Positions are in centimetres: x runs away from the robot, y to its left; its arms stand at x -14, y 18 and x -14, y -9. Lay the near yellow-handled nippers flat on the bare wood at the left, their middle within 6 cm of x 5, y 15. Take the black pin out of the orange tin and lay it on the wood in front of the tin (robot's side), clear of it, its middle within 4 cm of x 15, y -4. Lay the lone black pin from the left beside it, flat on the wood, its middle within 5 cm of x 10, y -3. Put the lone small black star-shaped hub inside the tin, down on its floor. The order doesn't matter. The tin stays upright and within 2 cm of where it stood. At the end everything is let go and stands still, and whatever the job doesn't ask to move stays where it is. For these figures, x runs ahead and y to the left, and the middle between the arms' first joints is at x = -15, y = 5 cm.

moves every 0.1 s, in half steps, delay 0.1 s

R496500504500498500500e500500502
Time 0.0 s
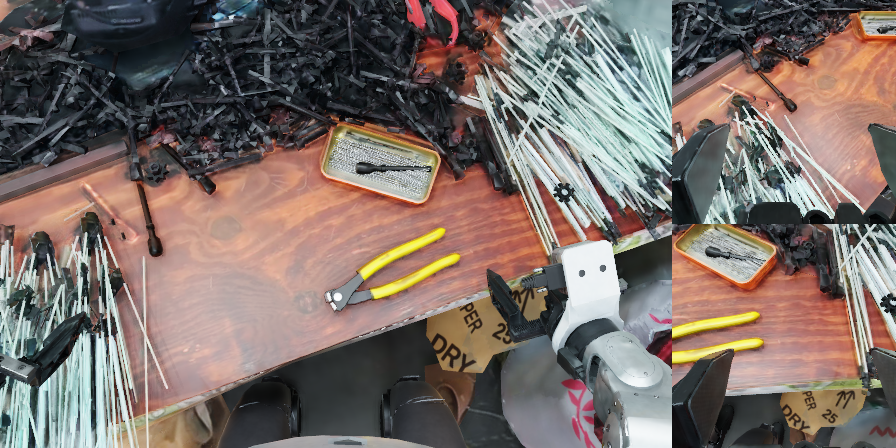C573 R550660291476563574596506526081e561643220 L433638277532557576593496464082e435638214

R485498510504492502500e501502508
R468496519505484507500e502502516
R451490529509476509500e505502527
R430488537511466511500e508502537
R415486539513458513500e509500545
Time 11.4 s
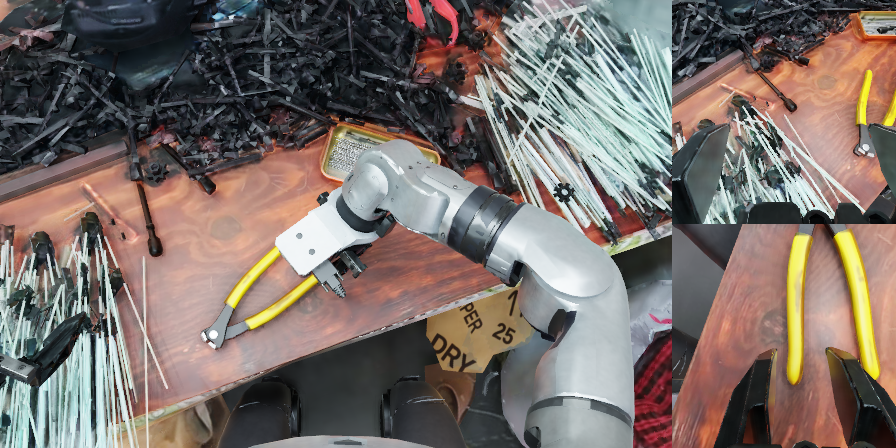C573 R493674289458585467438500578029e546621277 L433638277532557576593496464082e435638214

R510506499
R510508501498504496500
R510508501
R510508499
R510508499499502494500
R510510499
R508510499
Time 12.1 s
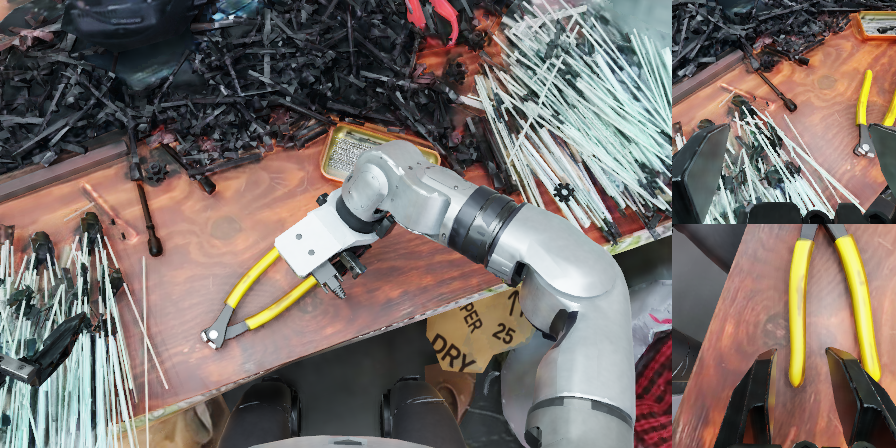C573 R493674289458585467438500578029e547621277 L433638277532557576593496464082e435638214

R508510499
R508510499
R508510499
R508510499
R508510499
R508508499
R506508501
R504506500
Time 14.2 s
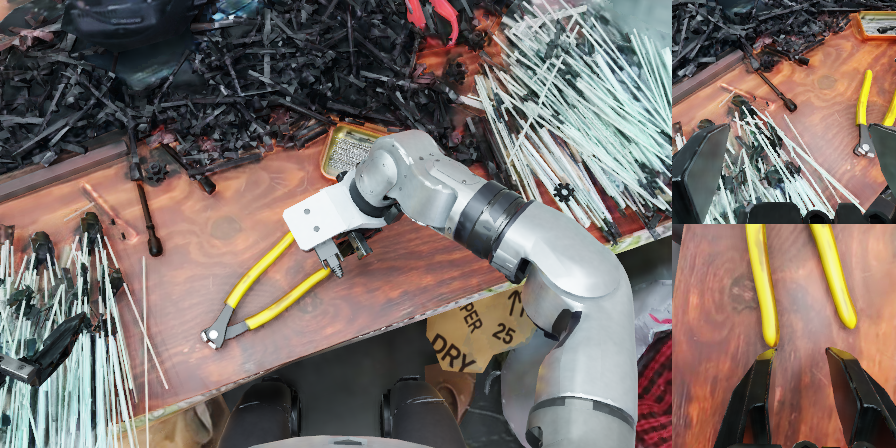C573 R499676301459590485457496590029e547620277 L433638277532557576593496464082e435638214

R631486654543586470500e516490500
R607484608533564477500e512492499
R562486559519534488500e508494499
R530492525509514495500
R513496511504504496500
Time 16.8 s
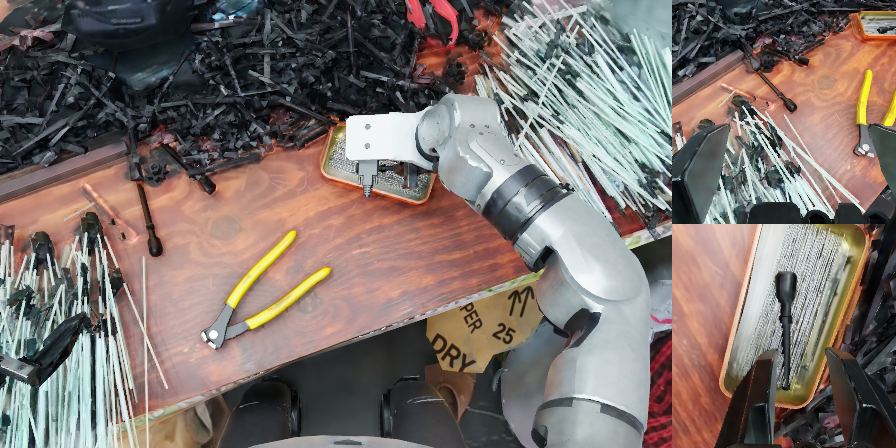C573 R519674326477594524502475597027e550619276 L433638277532557576593496464082e435638214

R500534498
R500532498
R500534498
R500534498
R500534498
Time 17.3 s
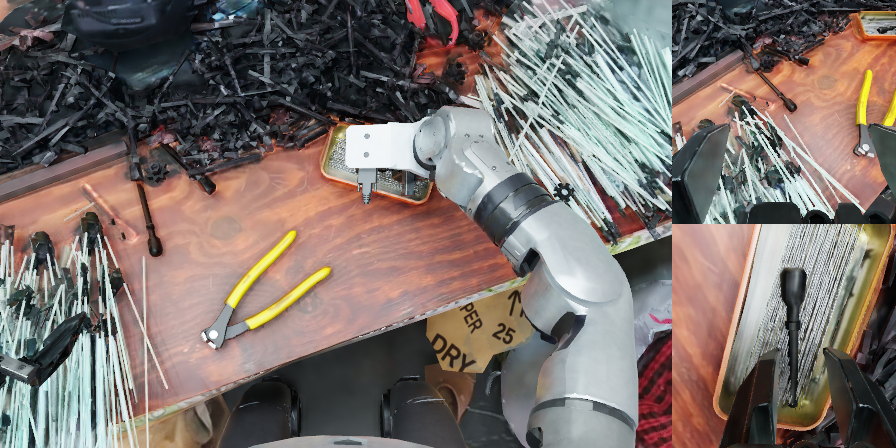C573 R519681327476594524502475597026e548622276 L433638277532557576593496464082e435638214

R500526498
R500520496
R498514496498500500475
R499514494498502500475
R501512492496502500487
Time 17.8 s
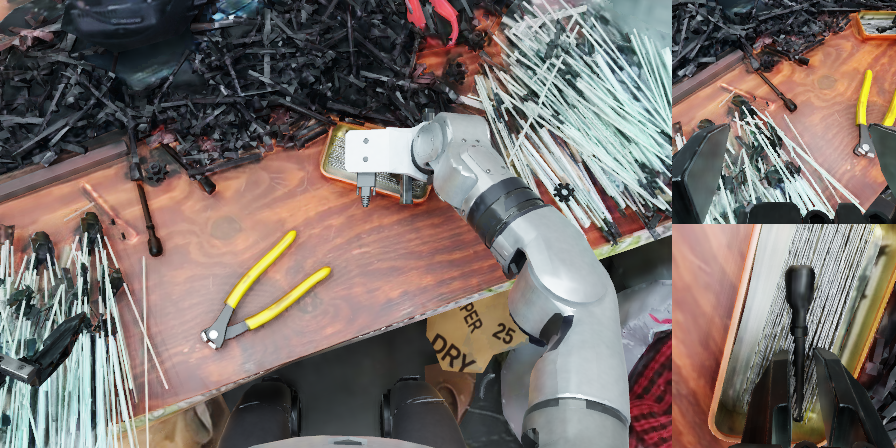C573 R519684327476594525502475597011e546623276 L433638277532557576593496464082e435638214

R499510492496500500492
R501510492496500500492
R499510492496500500492
R499500492
R499492492
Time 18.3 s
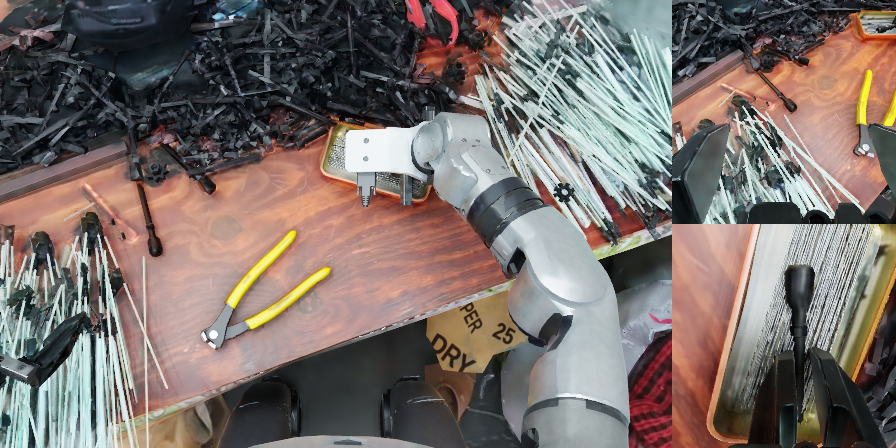C573 R519684327476594525502474597009e546623276 L433638277532557576593496464082e435638214

R499464492
R497440494
R494450495
R488476495
R490496495
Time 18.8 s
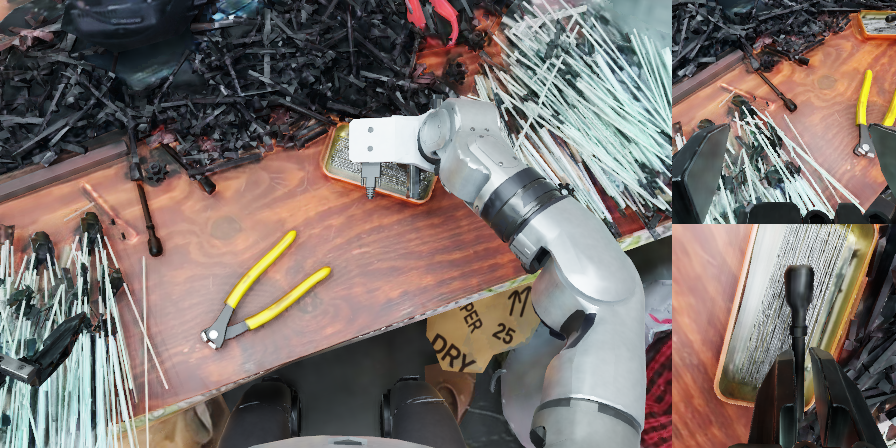C573 R520676327478594525501475597009e549620276 L433638277532557576593496464082e435638214

R494498499
R494498499
R494498499
R494496499
R494496499
R494498499
R494498499
R494496499
R494498499
R494498499
R494498499
R494498499
R494498499
R494498499
R496498500
hold
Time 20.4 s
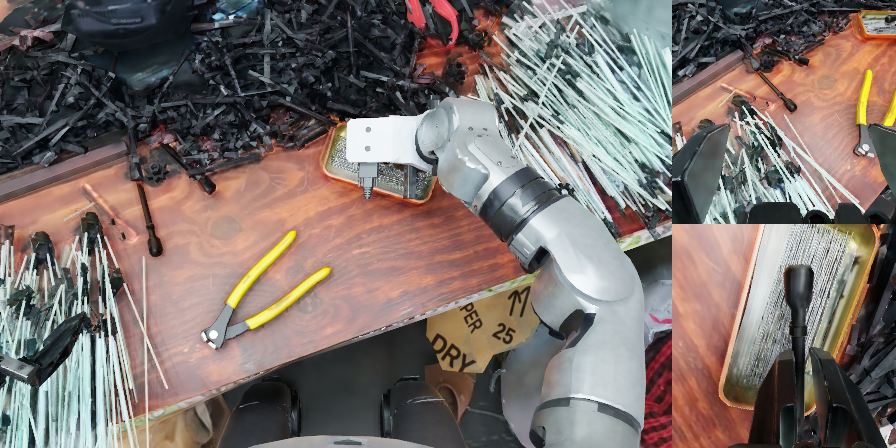C573 R519676326477594524502476597009e550619276 L433638277532557576593496464082e435638214

hold
R504496480500492500492
R510492463500484500492
R513496437500472500492
R512504421498466500492
R507506436498472500492
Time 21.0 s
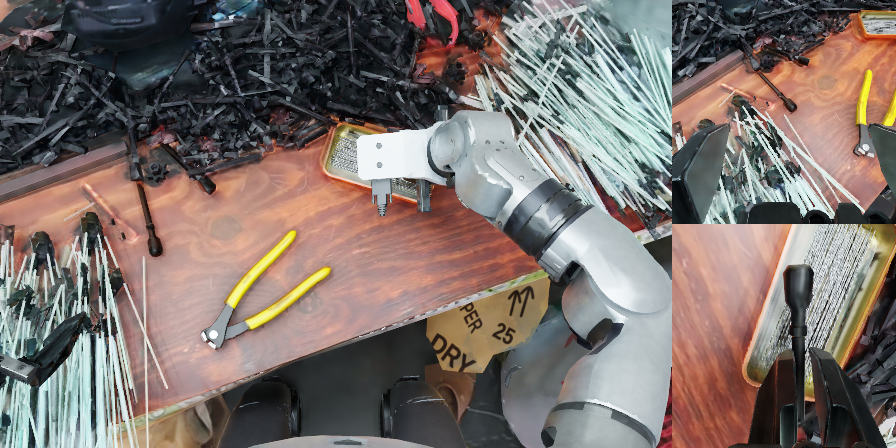C573 R522675320475594522493476597009e556619273 L433638277532557576593496464082e435638214

R505514436500470502492
R509524431500466502492
R514520447502474500492
R502522466502480500492
R498530478502484500492
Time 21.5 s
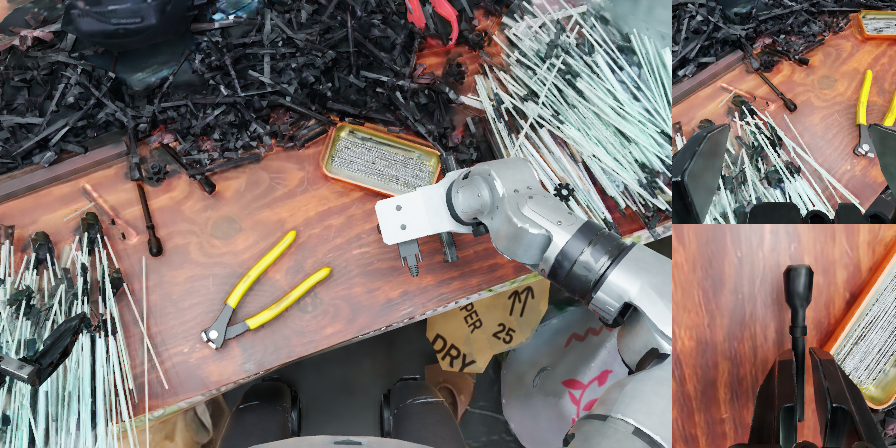C573 R524678308470594516474476594009e565619267 L433638277532557576593496464082e435638214

R506540483500490498492
R507540491
R505530494
R505522494
R505514494498498500514
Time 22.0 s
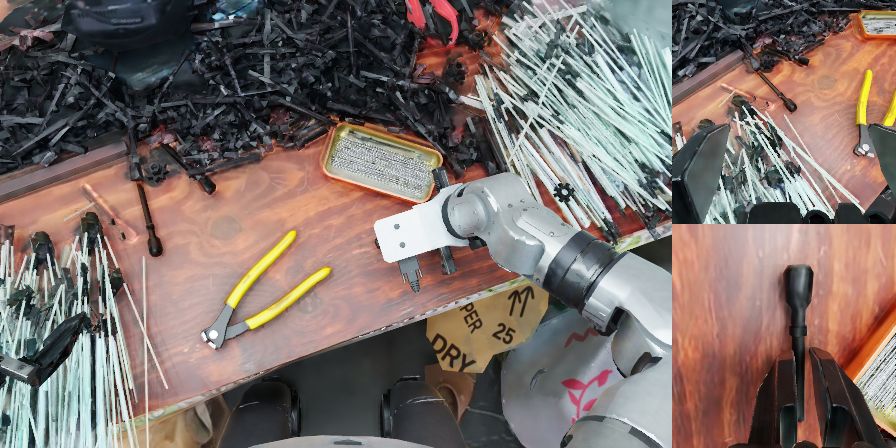C573 R524683306470594515469475592009e565621266 L433638277532557576593496464082e435638214

R503512494498498500513
R503510494498500500510
R503508492
R503508492
R503508492
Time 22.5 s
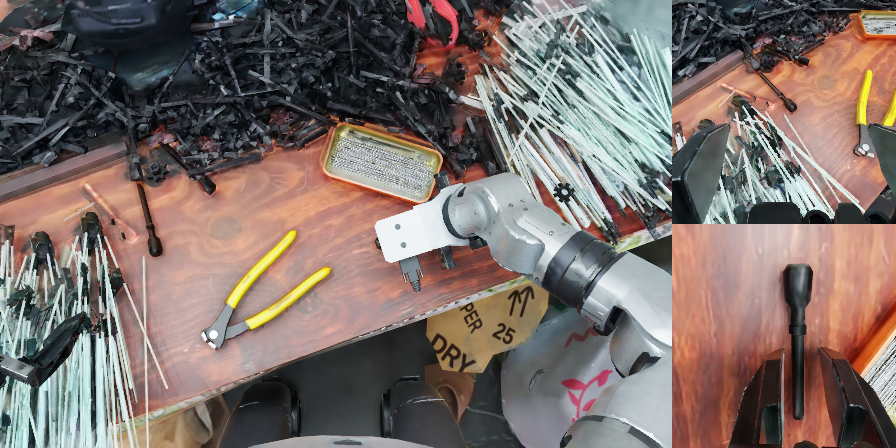C573 R524684306469594515469475592020e565621266 L433638277532557576593496464082e435638214

R503498492
R503486492
R503460492498500500526
R500438496500500500526
R498452496500500502515
R497478494
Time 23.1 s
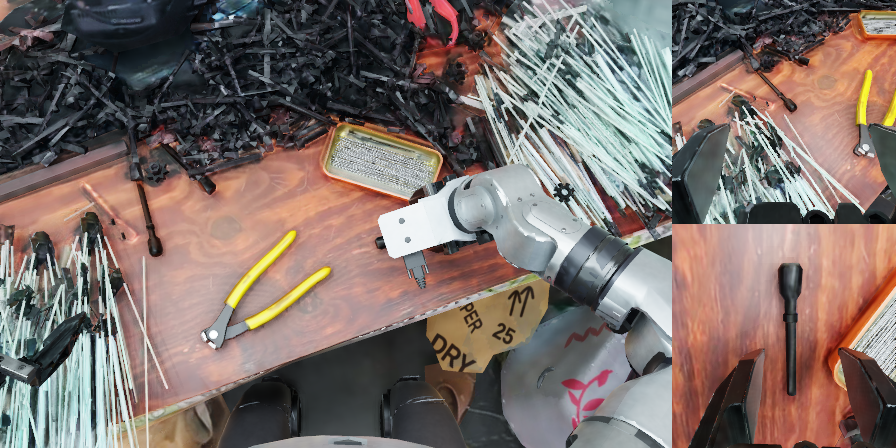C573 R525677306470594515469475592044e567618266 L433638277532557576593496464082e435638214

R498498496
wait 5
R502502496
R502502496
hold
hold
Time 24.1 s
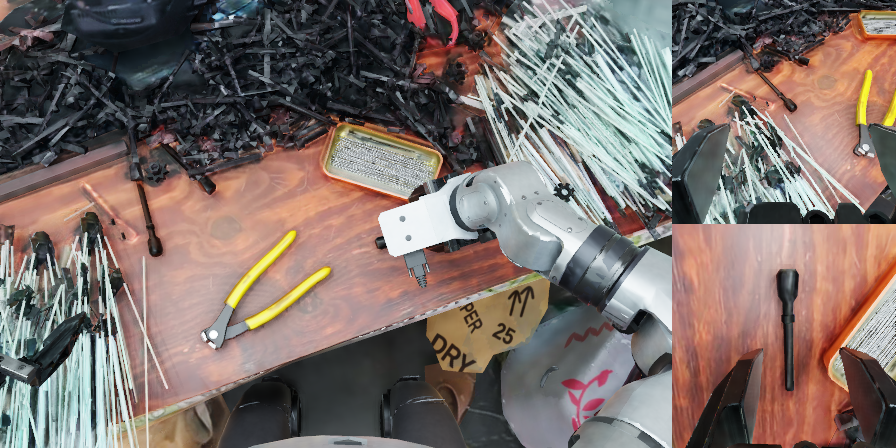C573 R525675305469594515469475592045e567617266 L433638277532557576593496464082e435638214

hold
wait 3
R501498506500504500500e500502500
R508492523504516504500e500504498
R518486544505534511500e500508496
R530478563508554519500e501514492
